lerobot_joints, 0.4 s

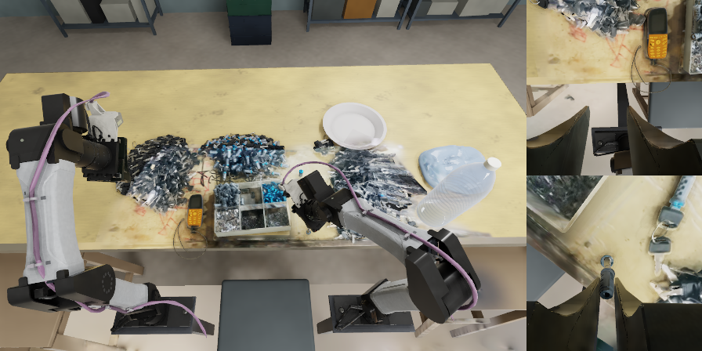R joints 33 84 51 -34 -3 -12, 246 -148 69, 30 25 -92, 71 -71 4, 13. L joints 10 86 111 -88 5 11, 277 350 316, 46 -1 -89, -3 -100 0, 35. Camera -86 -16 895, 53 1 -85, -1 -100 -2
{"right_j1.pos": 32.8, "right_j2.pos": 84.2, "right_j3.pos": 51.1, "right_j4.pos": -34.0, "right_j5.pos": -3.0, "right_j6.pos": -11.9, "right_grip.pos": 15, "left_j1.pos": 10.3, "left_j2.pos": 86.2, "left_j3.pos": 110.9, "left_j4.pos": -87.7, "left_j5.pos": 5.4, "left_j6.pos": 10.5, "left_grip.pos": 40}

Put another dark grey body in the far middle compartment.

{"right_j1.pos": 32.7, "right_j2.pos": 82.7, "right_j3.pos": 49.6, "right_j4.pos": -33.9, "right_j5.pos": -3.0, "right_j6.pos": -12.0, "right_grip.pos": 0, "left_j1.pos": 10.3, "left_j2.pos": 86.2, "left_j3.pos": 110.9, "left_j4.pos": -87.7, "left_j5.pos": 5.4, "left_j6.pos": 10.5, "left_grip.pos": 41}
